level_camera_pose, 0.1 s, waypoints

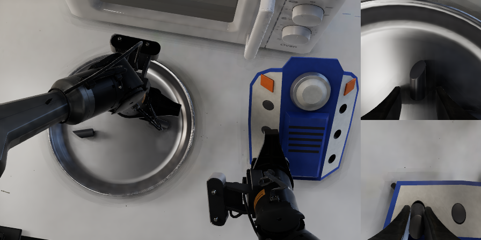R 137 825 118, 7 83 56, -4 -56 83, 13. L -77 875 228, 3 99 12, 97 0 -26, 33. Camera 893, 0 98 22, 100 0 0
R534706280507583556496444583013 L481719307503599512597500474033

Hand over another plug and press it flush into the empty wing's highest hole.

R534707280507583556496444583007 L481720307503599512597500474034
